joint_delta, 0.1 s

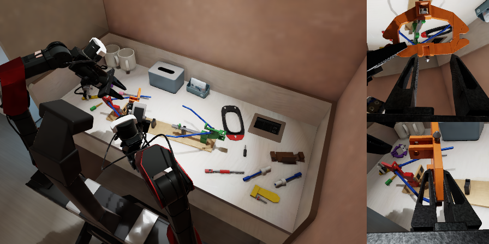R joints 64 104 -50 -42 -27 26, 265 50 200, 80 58 -16, 51 -80 -32, 8. L joints -31 99 -102 57 -17 -146, 284 118 244, 43 -47 -77, 88 43 22, 33. Camera -192 -428 854, 57 35 -74, 52 -85 0

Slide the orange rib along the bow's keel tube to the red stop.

R503512484524478497492 L546499491535528607499
